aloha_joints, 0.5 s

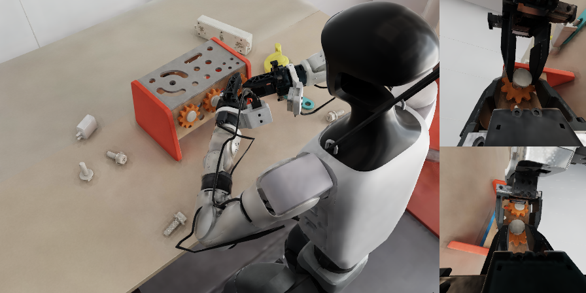R joints -92 -61 118 6 -15 -23 -43, 319 -20 125, 37 91 -18, 0 19 98, 25. L joints -29 32 -36 -7 40 -7 -2, 342 -14 124, 67 -75 5, -15 -20 -97, 53. Camera -220 415 780, 52 -35 -78, -55 -83 0
[-0.499, 0.560, -0.622, -0.114, 0.694, -0.127, -0.040, 0.66, -1.610, -1.060, 2.054, 0.113, -0.262, -0.407, -0.756, 0.31]

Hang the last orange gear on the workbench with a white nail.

[-0.503, 0.556, -0.623, -0.096, 0.692, -0.137, -0.032, 0.50, -1.589, -1.031, 2.054, 0.148, -0.262, -0.403, -0.768, 0.11]
